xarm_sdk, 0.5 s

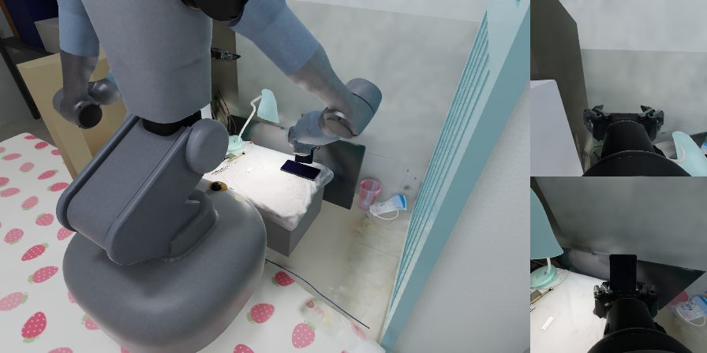R 537 -157 177, 73 27 -63, 35 -94 1, 77. L 542 214 496, 96 -14 -24, -15 -99 0, 104. Camera -499 -594 905, 66 41 -63, 53 -85 1
right.set_servo_cartesian([536.9, -156.5, 177.3, 179.5, -51.1, 21.1])
right.set_gripper_position(630)
left.set_servo_cartesian([541.8, 214.2, 495.7, -178.9, -76.4, -9.6])
left.set_gripper_position(850)

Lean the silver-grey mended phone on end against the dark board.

right.set_servo_cartesian([571.4, -157.1, 168.1, 179.7, -56.8, 3.9])
right.set_gripper_position(503)
